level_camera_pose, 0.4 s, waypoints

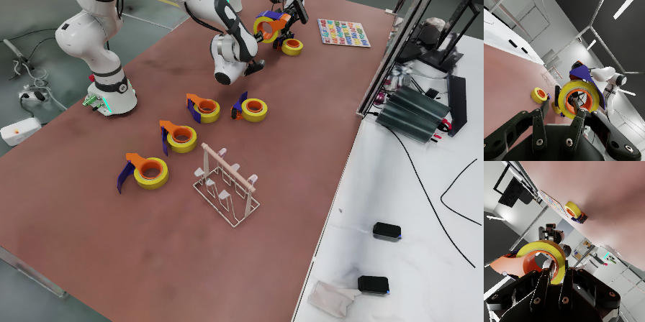R 115 649 1205, 44 -2 90, -67 66 34, 27. L 212 649 1249, -39 -2 -92, -58 -78 26, 61. Camera 873, 5 80 60, 100 -6 0
R529662551544498590433566534027 L553662562461498408442422526061

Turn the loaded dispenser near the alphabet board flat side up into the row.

R526666551540524589454589496000 L557667575460532414440420498061
